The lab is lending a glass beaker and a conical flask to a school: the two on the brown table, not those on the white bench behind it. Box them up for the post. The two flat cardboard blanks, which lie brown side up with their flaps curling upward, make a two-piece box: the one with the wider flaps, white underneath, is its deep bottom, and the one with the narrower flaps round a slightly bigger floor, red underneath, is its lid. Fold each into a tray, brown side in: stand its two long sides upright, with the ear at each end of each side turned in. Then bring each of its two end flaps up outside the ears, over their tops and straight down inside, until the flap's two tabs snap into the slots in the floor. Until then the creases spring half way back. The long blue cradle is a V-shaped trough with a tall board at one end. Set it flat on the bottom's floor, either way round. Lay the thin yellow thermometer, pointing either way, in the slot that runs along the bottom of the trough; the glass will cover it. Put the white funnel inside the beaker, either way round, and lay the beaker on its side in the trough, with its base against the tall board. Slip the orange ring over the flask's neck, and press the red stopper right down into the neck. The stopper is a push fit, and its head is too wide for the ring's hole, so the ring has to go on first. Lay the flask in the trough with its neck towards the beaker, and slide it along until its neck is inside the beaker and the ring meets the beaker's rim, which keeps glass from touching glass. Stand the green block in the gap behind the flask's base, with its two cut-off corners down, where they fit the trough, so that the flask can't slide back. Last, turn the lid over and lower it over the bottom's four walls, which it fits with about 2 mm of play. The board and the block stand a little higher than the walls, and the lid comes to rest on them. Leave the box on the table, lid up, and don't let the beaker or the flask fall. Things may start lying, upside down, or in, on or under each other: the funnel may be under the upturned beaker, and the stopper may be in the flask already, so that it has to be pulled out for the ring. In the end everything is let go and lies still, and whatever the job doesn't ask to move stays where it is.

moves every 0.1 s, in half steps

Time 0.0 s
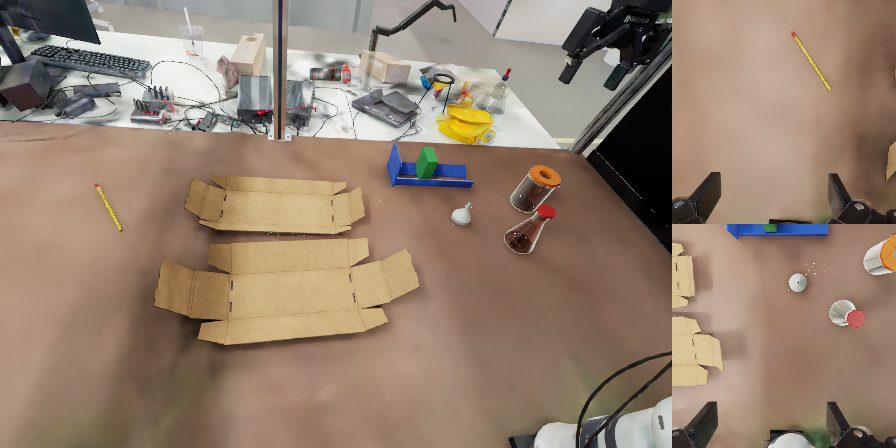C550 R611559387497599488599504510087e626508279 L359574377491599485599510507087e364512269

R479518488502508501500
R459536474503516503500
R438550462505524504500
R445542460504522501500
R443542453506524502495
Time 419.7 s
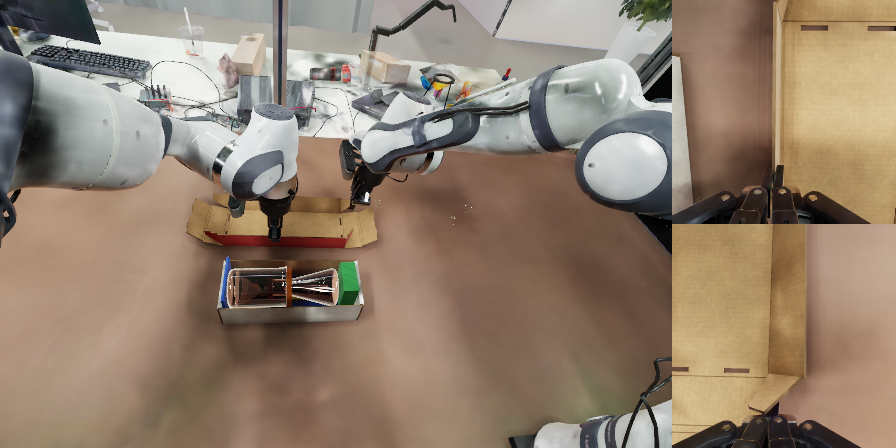C550 R529673413475597497491500600000e598548328 L480671378500600498492502600004e415552292

R493494530 L486532489504492501496
R493494536 L486532489504492501496
R491494539 L486532489504492501496
R491498536 L486532489504492501496
R489504538 L486532489504492501496
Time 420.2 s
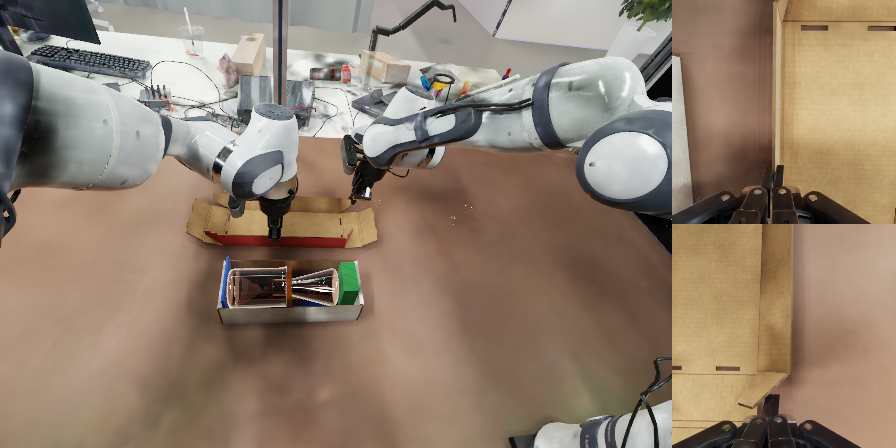C550 R529671416474597499492499600000e598548328 L480671378500600498492502600004e415552292

R489508538 L486532489504492501496
R488512537 L486532489504492501496
R490514531 L486532489504492501496
R491516526 L486532489504492501496
R491514524 L486532489504492501496
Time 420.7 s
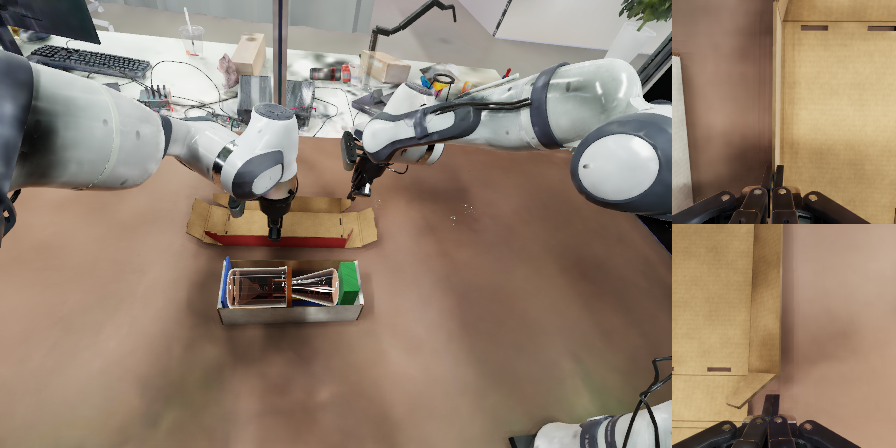C550 R529670419474597499492499600000e598550329 L480671378500600498492502600004e415552292

R491514521 L486532489504492501496
R492512519 L486532489504492501496
R492510522 L486532489504492501496
R492502522 L486532489504492501496
R492496519 L486532489504492501496
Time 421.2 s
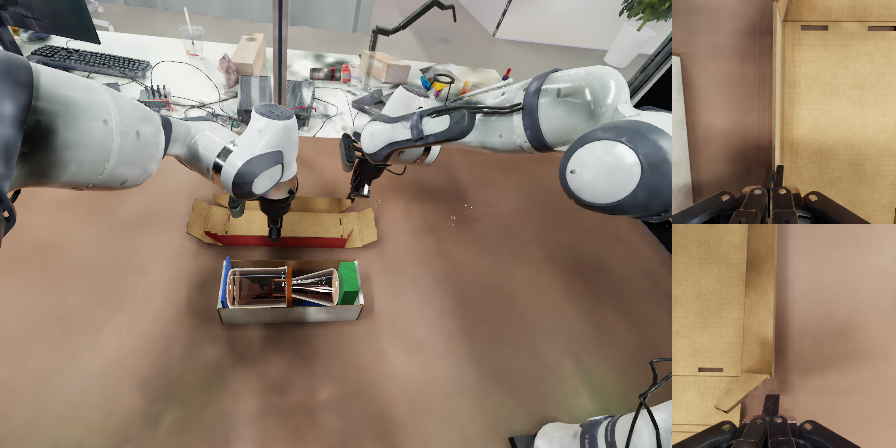C550 R529673420474597497492501600000e598553330 L480671378500600498492502600004e415552292

R493490512 L486532489504492501496
R495492503 L486532489504492501496
R497494497 L486532489504492501496
R499498494 L486532489504492501496
R502500494 L486532489504492501496
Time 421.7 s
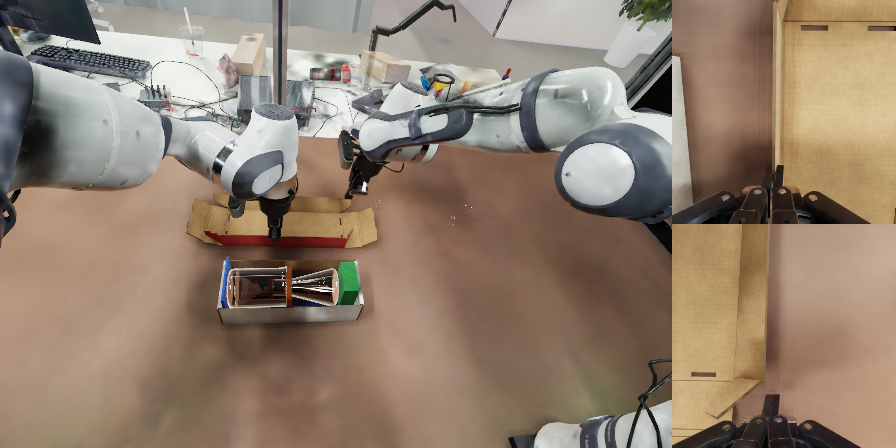C550 R527672422474597498492500600000e597554330 L480671378500600498492502600004e415552292

R504498495 L486532489504492501496
R505498497 L486532489504492501496
R504498495 L486532489504492501496
R504498495 L486532489504492501496
R501498496 L486532489504492501496
R501498496 L486532489504492501496
R501498496 L486532489504492501496
R501498496 L486532489504492501496
R501498496 L486532489504492501496
R501496496 L486532489504492501496
R501496498 L486532489504492501496
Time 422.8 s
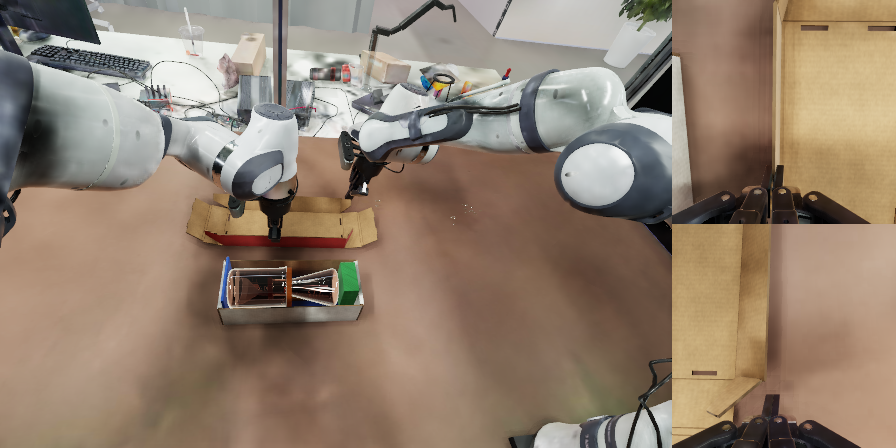C550 R528672421475597498492500600000e597554330 L480671378500600498492502600004e415552292

R501496498 L486532489504492501496
L486532489504492501496
L486532489504492501496
L486532489504492501496
L486532489504492501496
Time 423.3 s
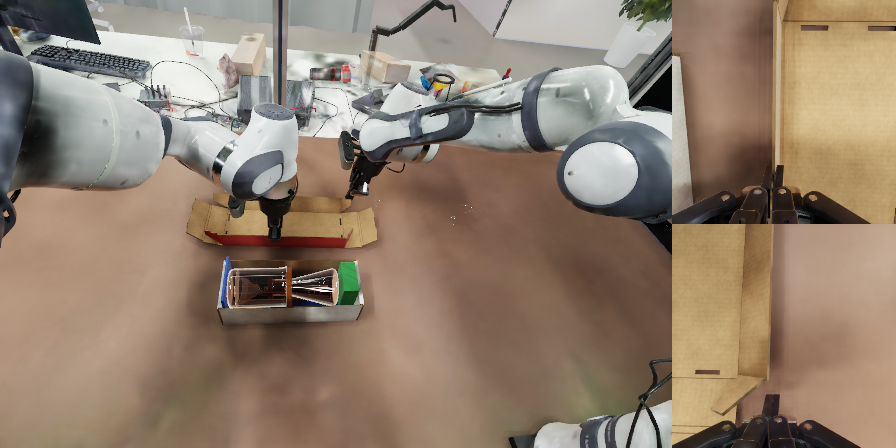C550 R528672421475597498492500600000e597553330 L480671378500600498492502600004e415552292

L486532489504492501496
L486532489504492501496
R522496505486502501514 L486532489504492501496
R546492507472502500511 L486532489504492501496
R572490510464502499522 L486532489504492501496
R580488522462502502513 L486532489504492501496
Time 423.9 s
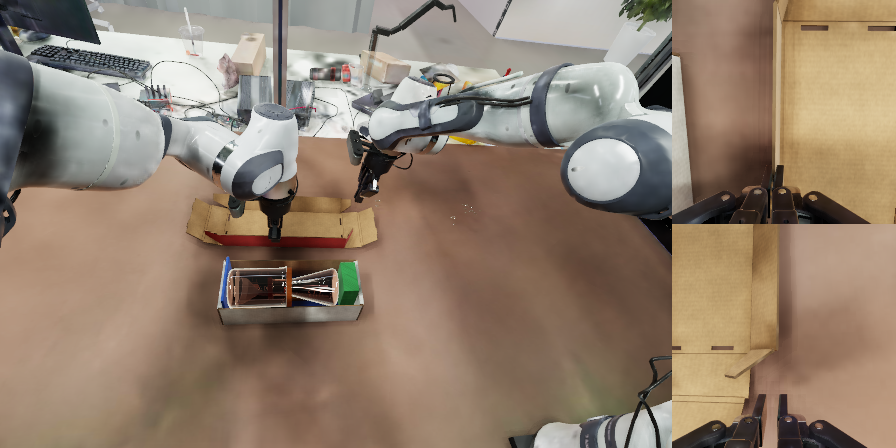C550 R537670420477596487494512599017e600553332 L480671378500600498492502600004e415552292

R581498528473502504531 L486532489504492501496
R578510528485498506523 L486532489504492501496
R565518522492496506520 L486532489504492501496
R527526505501488514524 L486532489504492501496
R497532487509480520515 L486532489504492501496
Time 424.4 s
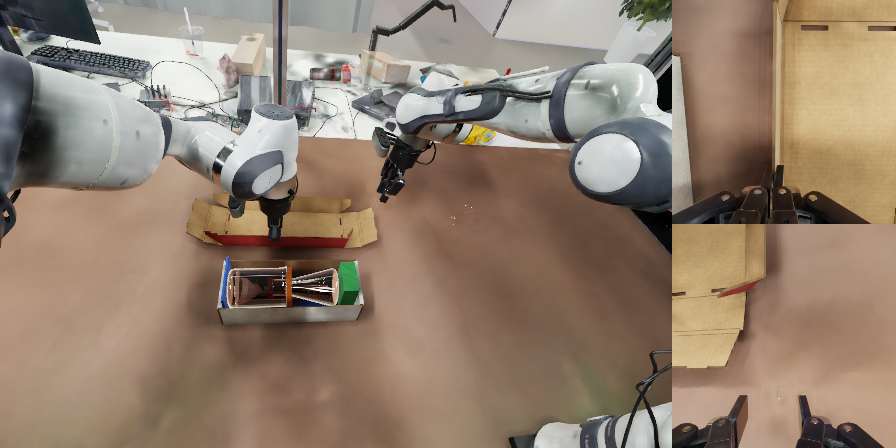C550 R552671423476595481494518598047e607555335 L480671378500600498492502600004e415552292

R476538475516476524522 L486532489504492501496
R470538467521474525517 L486532489504492501496
R474532463522474526520 L486532489504492501496
R479526462524474528512 L486532489504492501496
R489512470516480521510 L486532489504492501496
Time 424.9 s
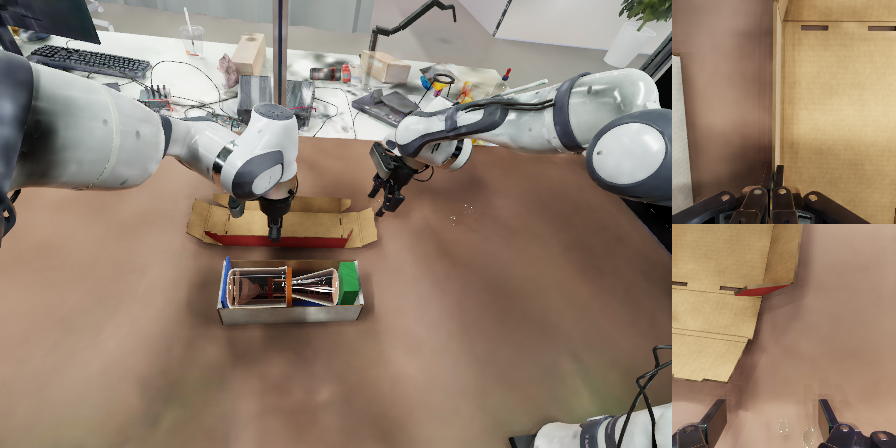C550 R548679419465593488479504598077e611553335 L480671378500600498492502600004e415552292

R497502479510486513500 L486532489504492501496
R498492490506492508500 L486532489504492501496
R494490495503494505500 L486532489504492501496
R483492496502496507500 L486532489504492501496
R471492497501496506500 L486532489504492501496
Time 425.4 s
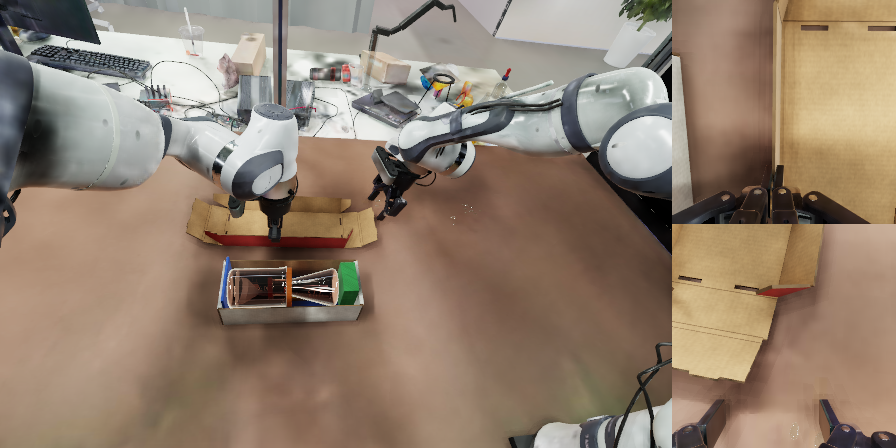C550 R547679417463592489475501597077e613551334 L480671378500600498492502600004e415552292

R464496499 L486532489504492501496
R462496499 L486532489504492501496
R463488503503498500500 L486532489504492501496
R466478506504500495500 L486532489504492501496
R468466507505502491500 L486532489504492501496
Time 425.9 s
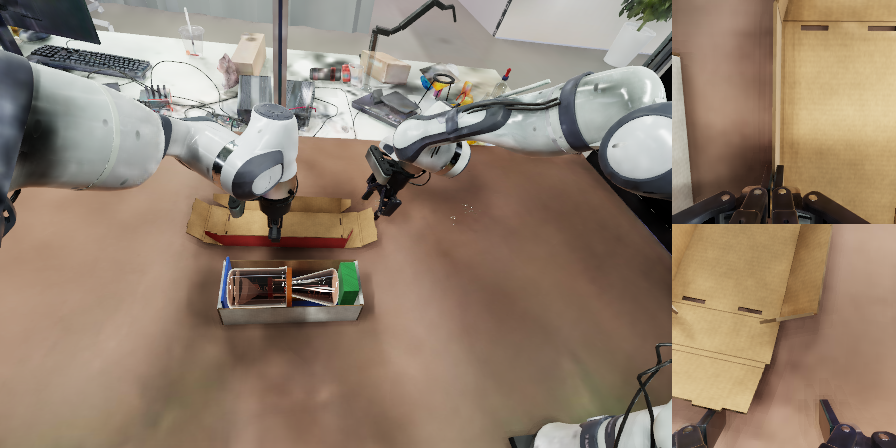C550 R542677415462592489474500596077e611550333 L480671378500600498492502600004e415552292

R471460510504502485500 L486530489504492501496
R474458510505500481500 L486532489504492501496
R475460508504500480500 L486532489504492501496
R475460505504500480500 L486532489504492501496
R475460505502500478500 L486530489504492501496
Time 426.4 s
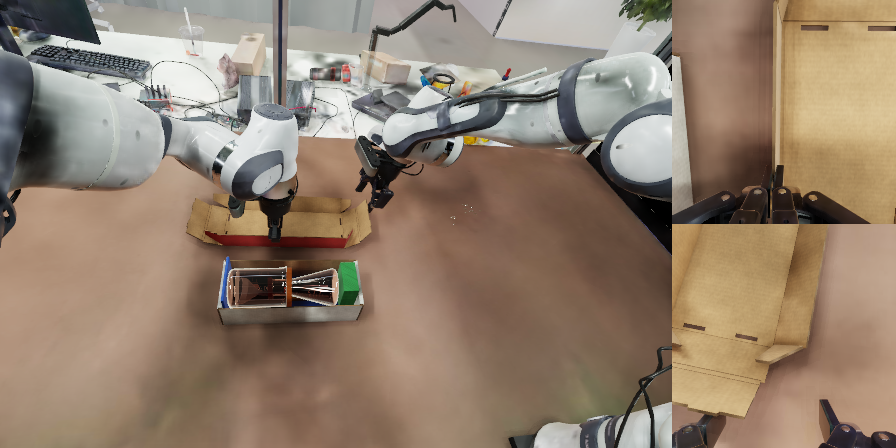C550 R536669415469595493474499597077e606546330 L480671378500600498492502600004e415552292

R484474507501500483500 L486532489504492501496
R492484509500500487500 L486532489504492501496
R500518510497490497500 L486532489504492501496
R506546508495480506500 L486530489504492501496
R506568508493470515500 L486532489504492501496
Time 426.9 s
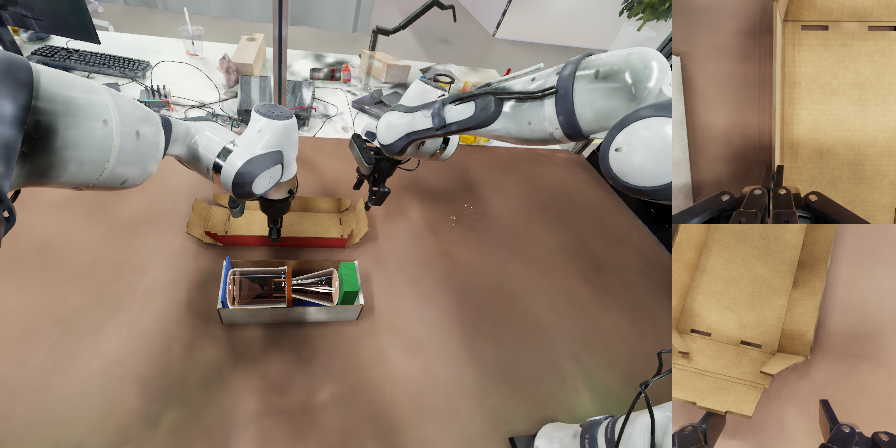C550 R535668414472596492469499595077e604546329 L480671378500600498492502600004e415552292

R501582508489466522500 L486532489504492501496
R480568512489462517500 L486530489504492501496
R463546516491458508500 L486532489504492501496
R445524519494456501506 L486530489504492501496
R439514520497454495506 L486532489504492501496
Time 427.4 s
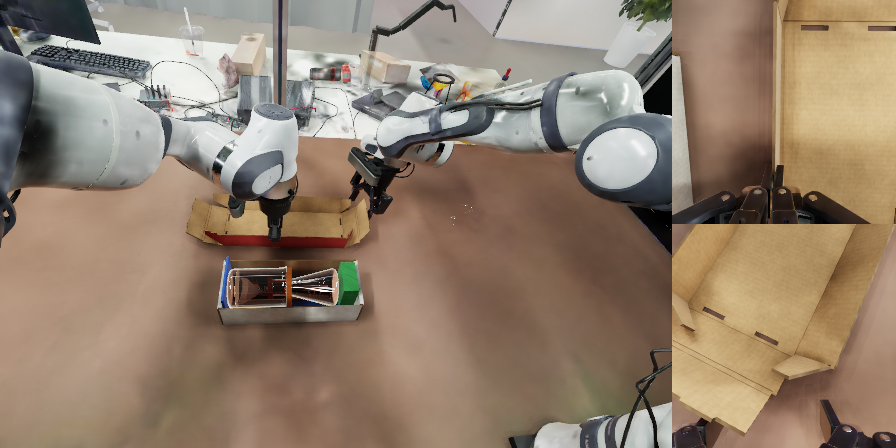C550 R534676412471594480448502586081e605556334 L480671378500600498492502600004e415552292

R439514520496452492507 L486532489504492501496
R444520521498452490500 L486532489504492501496
R461524522499466492500 L486530489504492501496
R475528524501480496500 L486530489504492501496
R490522512500486500495 L486530489504492501496
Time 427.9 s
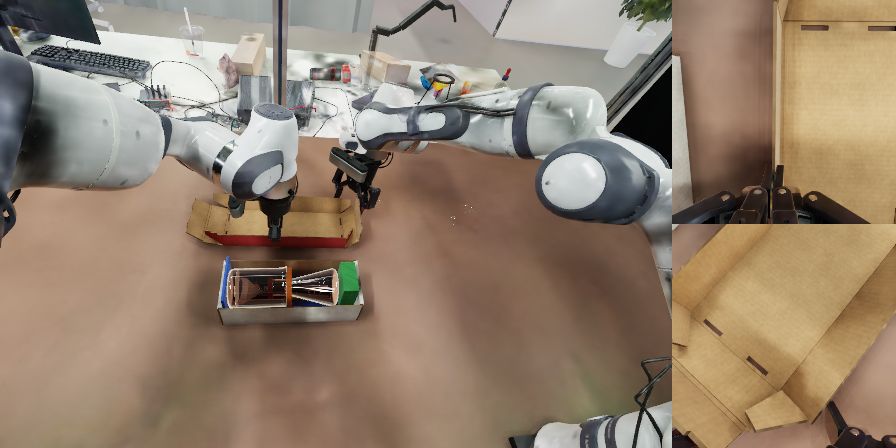C550 R526676412479594474431505573084e599565336 L480671378500600498492502600004e415552292

R498510499501484506495 L486530489504492501496
R502502488504484508491 L486532489504492501496
R502496481505484509495 L486532489504492501496
R503494474508486509500 L486530489504492501496
R506494471505490507500 L486530489504492501496
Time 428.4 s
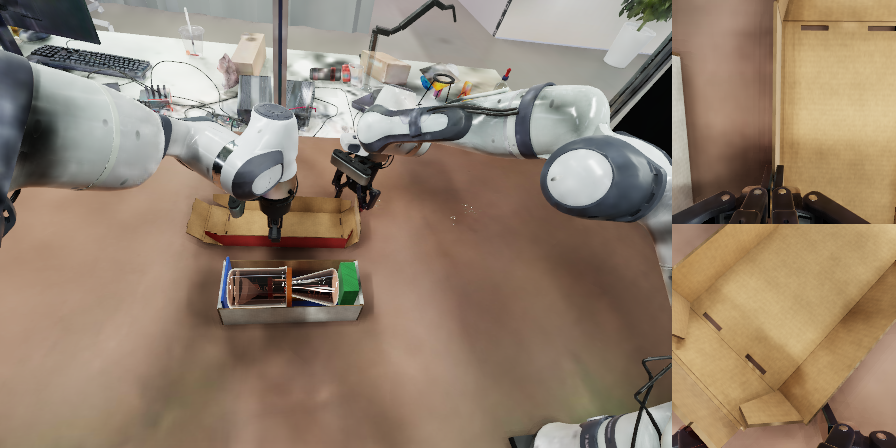C550 R526676413476594476427499568075e600564336 L480671378500600498492502600004e415552292

R507492467505490507495 L486530489504492501496
R507492464506490505495 L486530489504492501496
R507492464508490506500 L486532489504492501496
R506494461509490508500 L486530489504492501496
R507494464505492507500 L486530489504492501496
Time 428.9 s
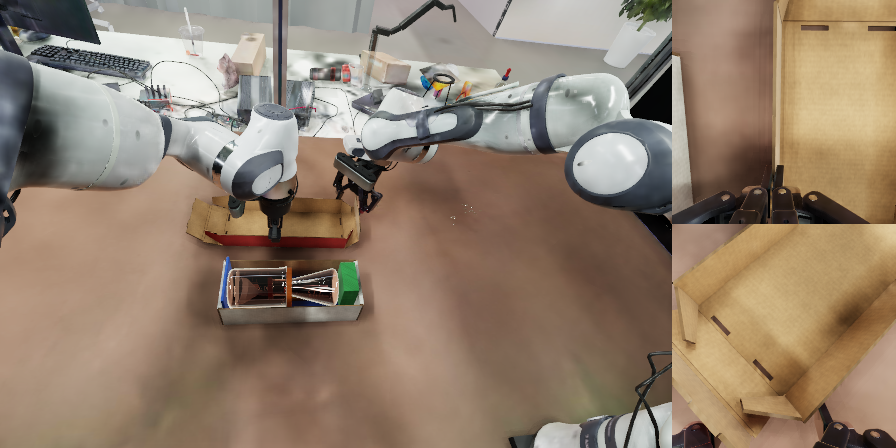C550 R526675410474595482424491565070e603557334 L480671378500600498492502600004e415552292

R506496468502494504500 L486530489504492501496
R506498474 L486532489504492501496
R504498480 L486530489504492501496
R503500484 L486530489504492501496
R501500486 L486532489504492501496
